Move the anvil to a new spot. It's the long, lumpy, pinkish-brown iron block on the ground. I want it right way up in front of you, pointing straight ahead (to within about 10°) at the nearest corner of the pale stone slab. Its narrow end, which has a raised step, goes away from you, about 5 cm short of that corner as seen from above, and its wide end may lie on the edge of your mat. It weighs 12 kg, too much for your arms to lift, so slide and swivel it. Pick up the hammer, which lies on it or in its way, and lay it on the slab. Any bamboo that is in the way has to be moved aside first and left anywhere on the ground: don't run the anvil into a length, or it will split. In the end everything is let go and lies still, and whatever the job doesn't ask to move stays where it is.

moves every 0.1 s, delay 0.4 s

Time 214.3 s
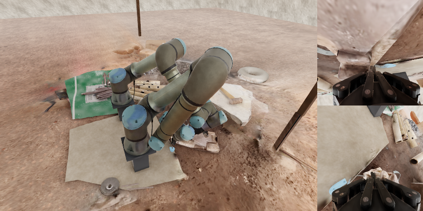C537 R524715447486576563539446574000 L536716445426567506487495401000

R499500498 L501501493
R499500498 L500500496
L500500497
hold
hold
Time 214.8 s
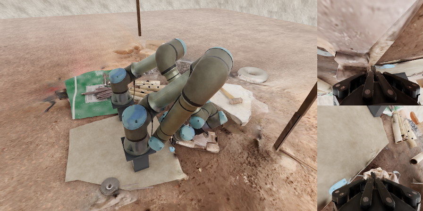C537 R524715447486576563538445574000 L537717444426567506488495401000

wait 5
R500504499501500502500 L500498503503499503500
R500507498502499504500 L500496506505499506500
R501505499502499503500 L501496506504499505500
R501500501 L501497506
R501497503 L500498505
R500496504 L500497505
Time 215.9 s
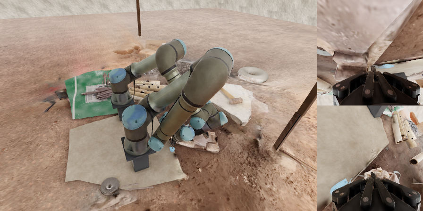C537 R524716447485575564539445574000 L537716443425565507488497401000

R500497503 L501498503
R500498502 L501498502
hold
hold
hold
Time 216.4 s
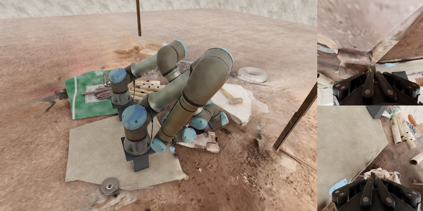C537 R524716447483574565539445574000 L537715445422563508489499401000

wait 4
R500499501 L500500502
R499499502 L499499504
R498498503500501500500 L499499505
R498497505 L498498506500501501500
R498497506501502501500 L498498507
R498497507 L498498508501503501500
R498497507500502501500 L499498508
R498497507500502501500 L499499509501503501500
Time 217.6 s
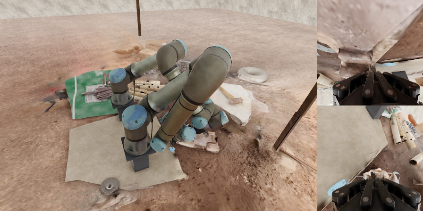C537 R524715448483575564540445574000 L537715446423563507489498401000

R499497507 L499499508
R499497507501502501500 L499499509500503502500
R499497507 L499499509501503501500
R499497507501503501500 L498499509501503502500
R499498507 L498500509
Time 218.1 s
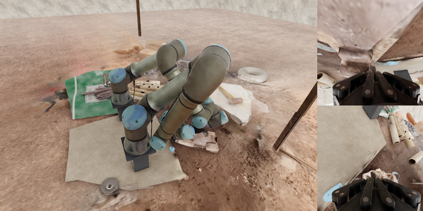C537 R524714450484574565542446573000 L536714448422562510486498401000

R499498507500502501500 L498500509500502501500
R499498507500502501500 L499500509500502501500
R500500500500500500500 L500500500500500500500
R500500500500500500500 L500500500
R501502498 L501501493
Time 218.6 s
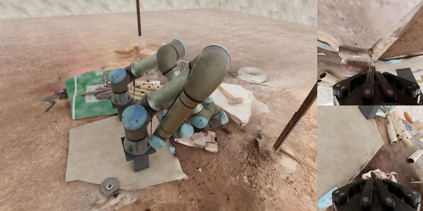C537 R523713453485574566545446571000 L536713450422561512483497401000

R501502496 L500502494
R500502495 L501501494
R499501497 L499501497
R499501497 L499501497
R498500498 L499501497
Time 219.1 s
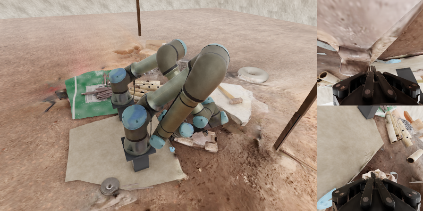C537 R523713453485574565546447571000 L536713449422561512483497402000

L499501498
hold
hold
hold
hold
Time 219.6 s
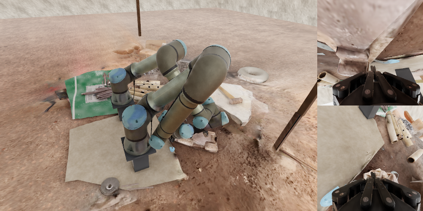C537 R523713452485574565546447571000 L536713448422561512483497402000

R500504500 L500503501501500501500
R501508500501500501500 L500506502
R502511500 L500508503502500502500
R503511500502499501500 L500508504
R502506501 L501504505
R502501503 L501501505
R501496504 L501498505
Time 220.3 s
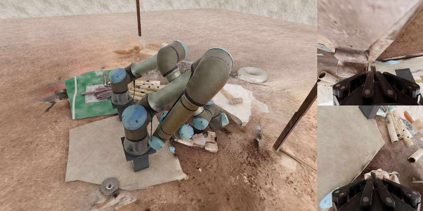C537 R523715452485574566546447571000 L536714448421560513483498401000

R502496504 L500497505
R501497502 L500497504
L500498502
L500498501
L501498501
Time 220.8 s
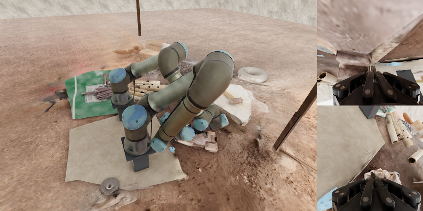C537 R524716453484573567546446570000 L536716450420559513483499401000

L500498501
L501498501
L501499501
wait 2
R500499502 L500499503
R499498503 L500499504500501501500
R499498504 L499499505
R499497505500501500500 L499498506
R499497506501502500500 L499499507
R499496507 L499498508501501500500
R499496508501502501500 L499498508
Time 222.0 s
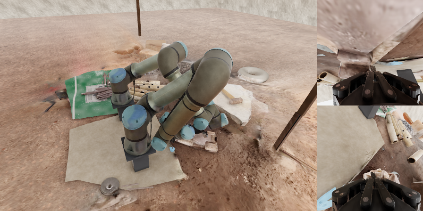C537 R524715453484573566546446571000 L536715450420559513483499402000

R499497508 L499498509501502499500
R500497508500502501500 L499498508
R500500500500500500500 L500500500500500500500
R500500500
R500500495 L501502493
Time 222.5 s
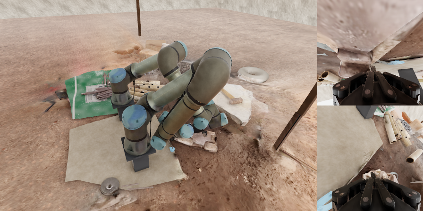C537 R523714456485573567548446569000 L535715452420558514482499402000

R501500498 L500501495
R500501498 L500501495
R500501498 L499500498
R499501497 L499500498
R498500499 L499500498
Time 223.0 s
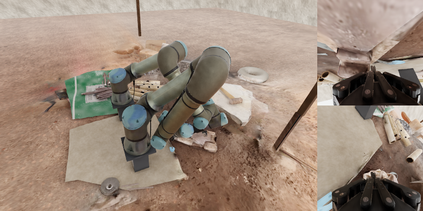C537 R523714456485573567548446569000 L536715452420559514481499402000

hold
hold
hold
hold
R500490495 L503489498
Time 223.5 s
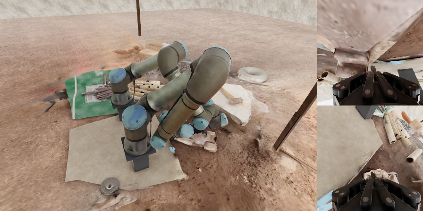C537 R523714455485573567548446569000 L535715451420559514482499402000

R500480490 L506479495
R507470486500497497500 L513467499500497496500
R512469486499493495500 L517464505500494492500
R527477490497478486500 L524473527501483479500
R537486493495465479500 L529485544502474469500
R546493497494456475500 L532492558503468462500
R548494497494456475500 L533493558503468463500
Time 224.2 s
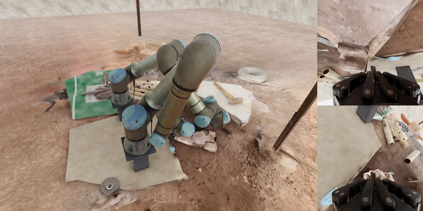C537 R524706452484573567546446570000 L538707450421560513483500401000

R549495499494456475500 L533494559503468464500
R550495499495456474500 L534494560503468464500
R549496500495456475500 L534494560504468463500
R549497500494456475500 L533493560504468463500
R548499503494456475500 L533496555503467462500
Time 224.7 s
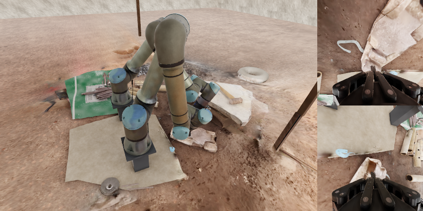C537 R542701449477584549482447583000 L551701471460591490526501403000

R548501505494457474500 L534497550503466461500
R546505509496456477500 L531504533500463468500
R544507512497454479500 L527508519496460475500
R542510516499452482500 L521513501486457491500
R541512518499452483500 L517514493479455502500
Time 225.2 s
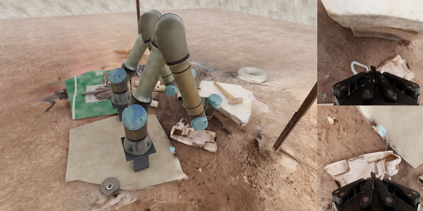C537 R564699449487596527416475549000 L567699497524596490565476428000

R539516522499452483500 L516515482472455508500
R538518524499452483500 L516517476472455508500
R537520526499452484500 L515521468472455508500
R537520527499452484500 L515522463472455509500
R531520523500457486500 L514523460472455508500
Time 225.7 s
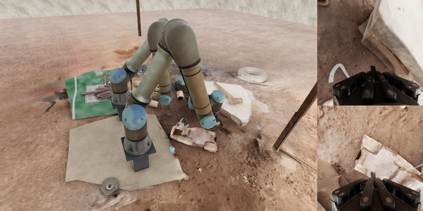C537 R583703456502598520403506478000 L578704502546588503588454487000

R524519519500462487500 L514523460473454508500
R516518512500477492500 L512522466475459507500
R511518509500488496500 L511520472478464507500
R507520505 L507519483486477504500
R505521505 L506519489492487503500
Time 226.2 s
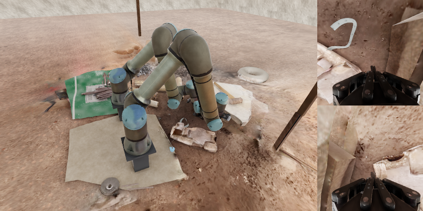C537 R599712467511597523447525419000 L584713486536593491572478566000

R502521503 L503519496498496500500
R501519503 L503519499
R501511501 L502512501
R501505501 L502505500
hold
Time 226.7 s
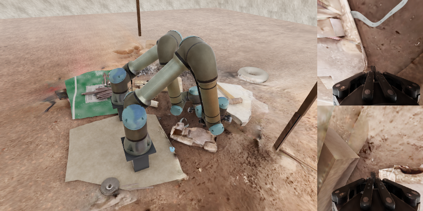C537 R603721470512596525461528412000 L588722477534592483539503592000

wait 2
R497503502 L497503500500500501500
R493505504500500499500 L493505500
R493505503 L493505499
R496502499 L495502497
R499500497 L499499496
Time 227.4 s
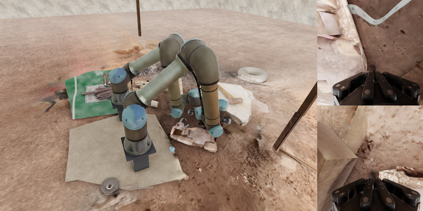C537 R603725470512596525461528412000 L588726476535592483538503592000

R499500496 L500497496
R500499497 L500497498
R500499497 L501497498
R500500497
R500500497
